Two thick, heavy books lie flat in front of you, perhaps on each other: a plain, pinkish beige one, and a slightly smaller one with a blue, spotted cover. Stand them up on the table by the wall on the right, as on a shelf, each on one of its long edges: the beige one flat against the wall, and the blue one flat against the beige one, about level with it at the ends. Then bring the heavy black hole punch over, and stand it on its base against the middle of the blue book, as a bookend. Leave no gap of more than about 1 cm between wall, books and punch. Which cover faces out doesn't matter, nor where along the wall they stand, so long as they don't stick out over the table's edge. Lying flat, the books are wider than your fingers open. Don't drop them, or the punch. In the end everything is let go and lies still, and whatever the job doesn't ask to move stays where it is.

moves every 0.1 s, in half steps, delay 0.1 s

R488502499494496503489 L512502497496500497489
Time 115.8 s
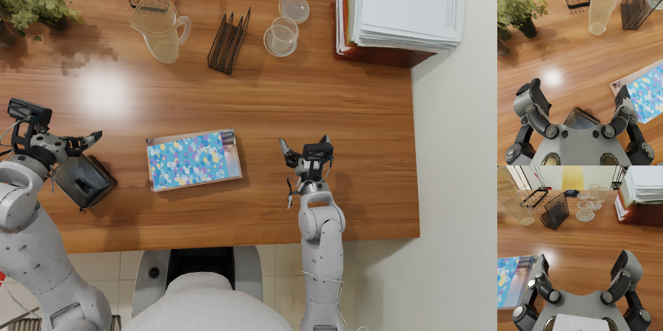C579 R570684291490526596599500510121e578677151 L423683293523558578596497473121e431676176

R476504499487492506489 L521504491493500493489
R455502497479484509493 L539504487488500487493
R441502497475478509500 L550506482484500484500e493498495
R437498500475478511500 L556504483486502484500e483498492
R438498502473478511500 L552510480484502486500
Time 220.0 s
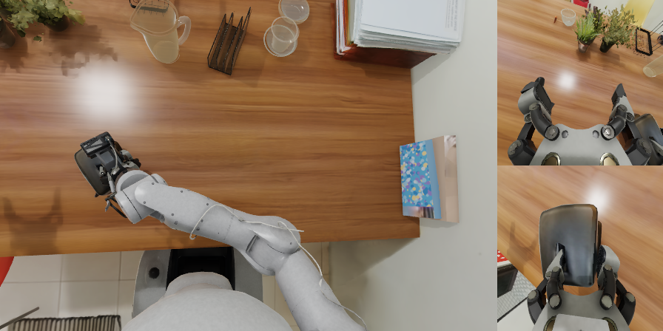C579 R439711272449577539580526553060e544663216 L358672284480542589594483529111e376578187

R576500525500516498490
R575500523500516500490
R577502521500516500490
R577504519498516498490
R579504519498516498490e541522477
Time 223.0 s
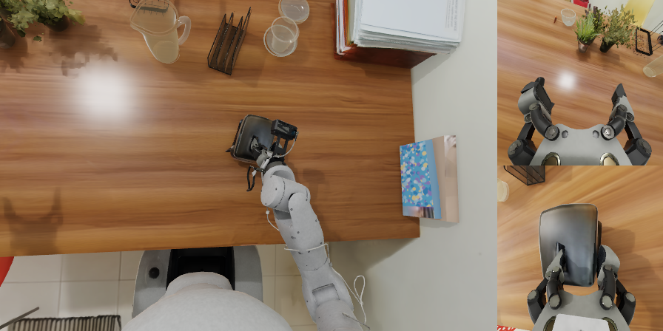C579 R551710286497577564592526472060e581679175 L358672284480542589594483529111e376578187

R577506487498526498490e459512461
R570506481498528502490
R570506481498526502490
R572504483500526500490e465506474
R574502481500528498490e451508476
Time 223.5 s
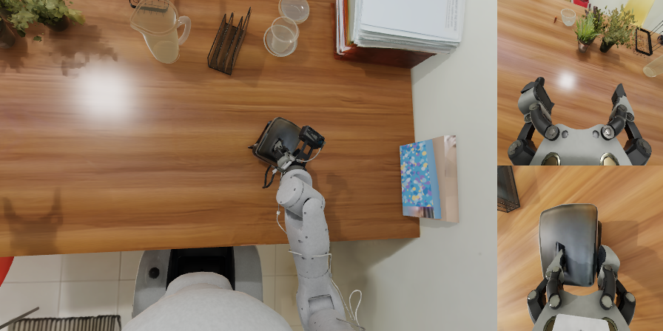C579 R571710283513577563584525452060e575680168 L358672284480542589594483529111e376578187

R568506476498528502490
R568506476498526502490
R572504477500526500490e456502487
R572504475500526498490e442504491
R565506472498528502490
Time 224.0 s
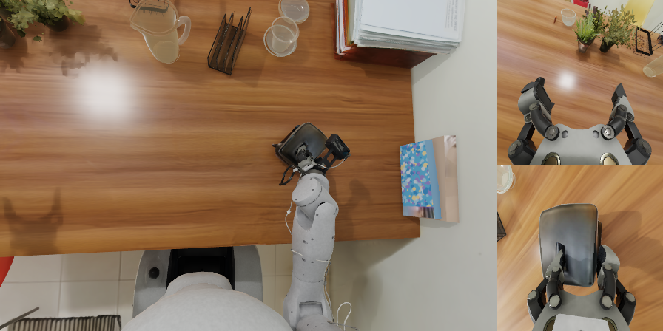C579 R589711277527577558570526433060e566681165 L358672284480542589594483529111e376578187

R565506472498526500490
R571504473500526498490e458500505
R571504473500526498490e445500511
R565506472500528502490
R565504474500526502490
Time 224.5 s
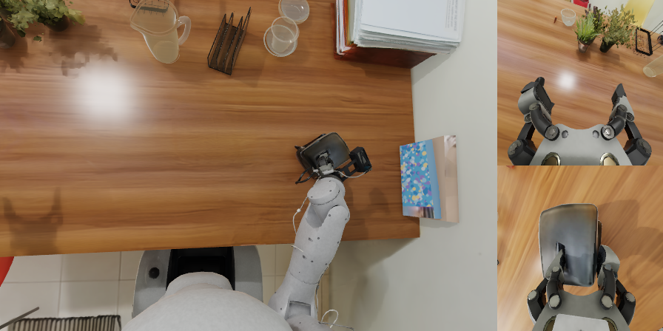C579 R606712270540577550552526418060e556681167 L358672284480542589594483529111e376578187

R569502473500526500490e469498526
R572502475500526498490e464498535
R566504476500528502490
R566502476500526500490
R572500475500526498490
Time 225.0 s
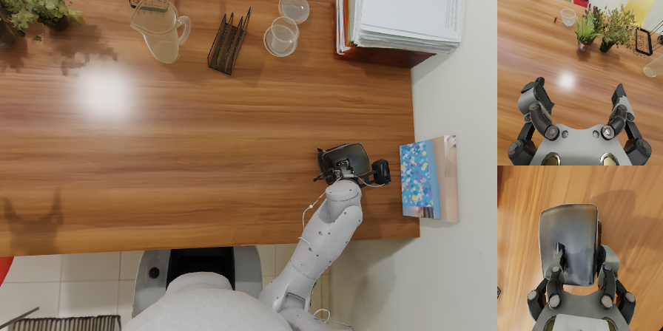C579 R623713262550577539531526409060e552680173 L358672284480542589594483529111e376578187

R573500475500526498490e489496544
R573498475500526498490e486494552
R568500476500526500490
R568502476500526500490
R573498475500526498490e506492552
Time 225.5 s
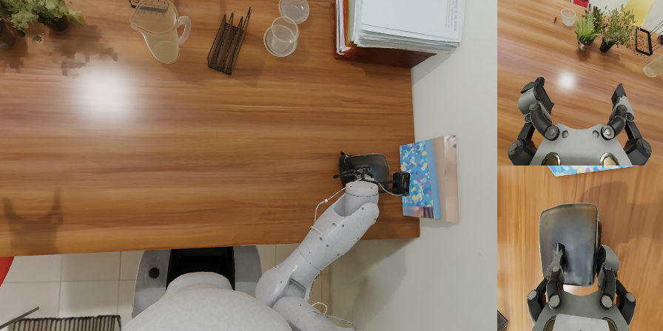C579 R640714255557578526509526404060e552680182 L358672284480542589594483529111e376578187

R574504479500522498490e507490556
R567512484500518500490
R557516487500512500490
R547506490500508498490e510492535
R537508493e504490534
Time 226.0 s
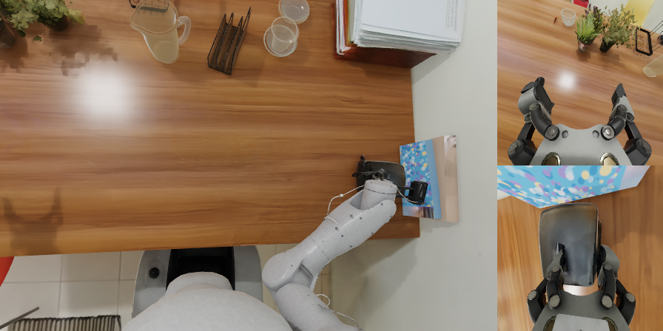C579 R655717250561577517495526403060e555678191 L358672284480542589594483529111e376578187

R528510501
R524512499
R526506499
R524504499e506494519
R518502500e502492520
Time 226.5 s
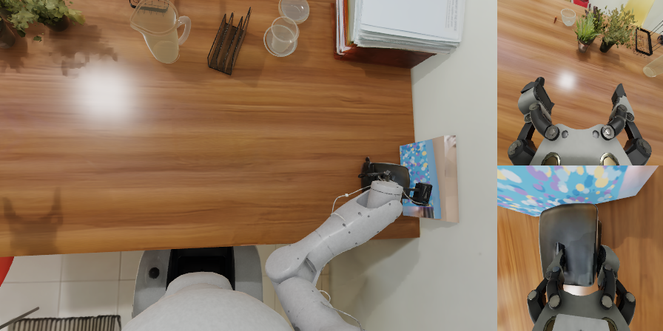C579 R660720250561577518495526404060e557677195 L358672284480542589594483529111e376578187

R516502500
R514502502
R518502502
R514504500
R508504499
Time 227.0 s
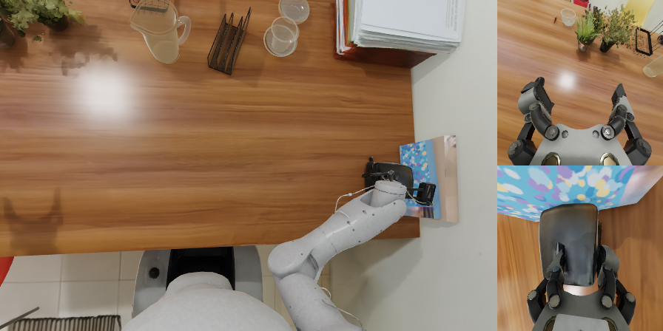C579 R664720250562577518495526404060e558676197 L358672284480542589594483529111e376578187

R504504498e501496508
R502504498e499498508
hold
hold
hold
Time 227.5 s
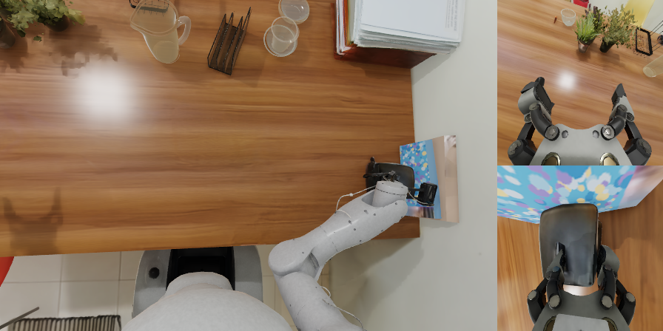C579 R664720250562577518495527404060e558676198 L358672284480542589594483529111e376578187

hold
R502502500
R506500499
R508500499
R510500499
R508500499
R500500500
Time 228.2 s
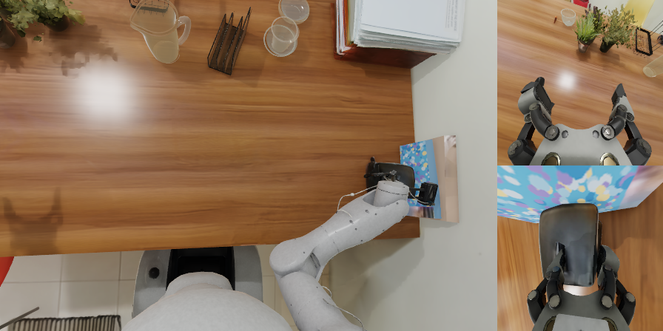C579 R665720250561577518495526404060e559676198 L358672284480542589594483529111e376578187

R500500500
hold
hold
hold
R500500496500500500514
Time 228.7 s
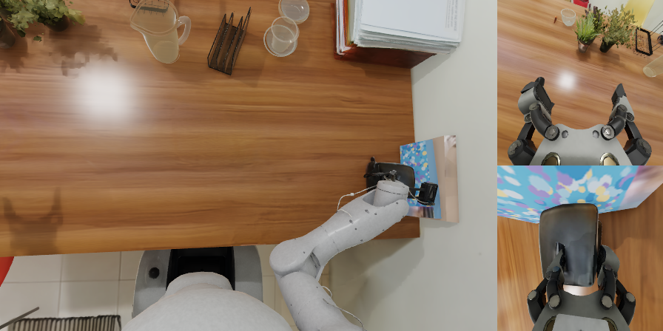C579 R665720250561577518495526404060e558676198 L358672284480542589594483529111e376578187

R497502494500500500511
R497488494500498500511
R496472497500494500500
R494448499498490500500
R492434501498488500500
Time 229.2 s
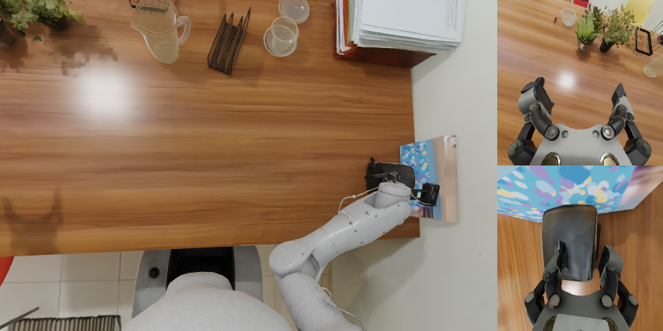C579 R663716249560578519498525403072e558676197 L358672284480542589594483529111e376578187

R488426499498488498518
R479430494498488496518
R467436494498488498511
R457442493498488498500
R453444494498488498500
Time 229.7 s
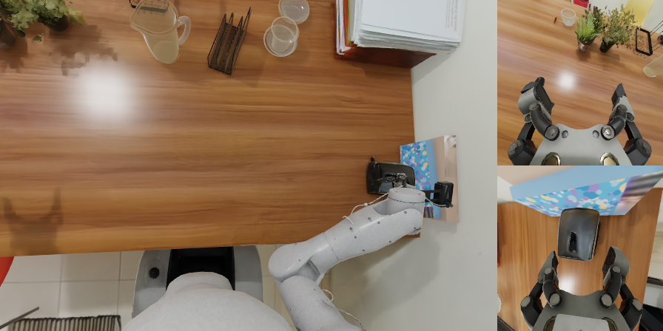C579 R657699248558578523509523403089e557677195 L358672284480542589594483529111e376578187

R453446492498486500500e470496506
R455446493498486500500e467492512
R453444496500490500500
R472464499502494500500
R490488501
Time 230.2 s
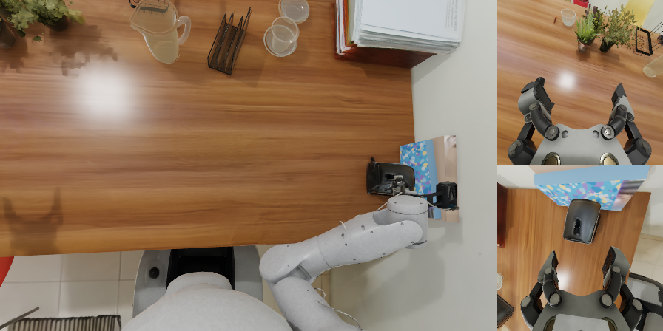C579 R647686246556578527518521404089e552676196 L358672284480542589594483529111e376578187

hold
hold
hold
hold
hold
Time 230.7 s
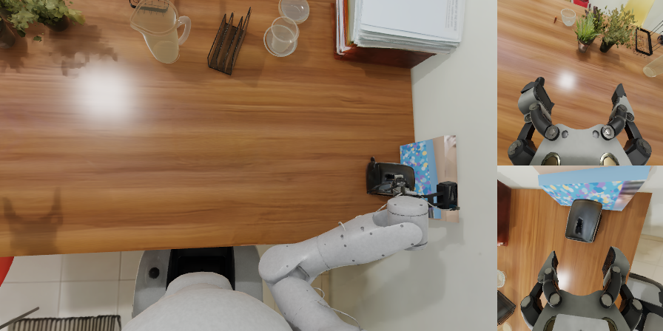C579 R646686247556578528519521404089e552676196 L358672284480542589594483529111e376578187

hold
hold
hold
hold
hold
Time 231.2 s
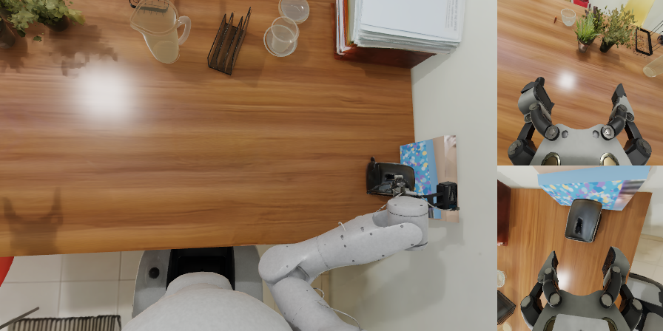C579 R646686246556578528519521404089e552676196 L358672284480542589594483529111e376578187

hold
hold
hold
hold
hold
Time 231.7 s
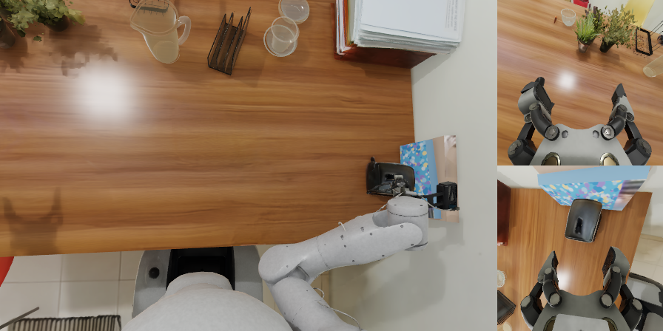C579 R646686246556578528519521404089e552676196 L358672284480542589594483529111e376578187

done
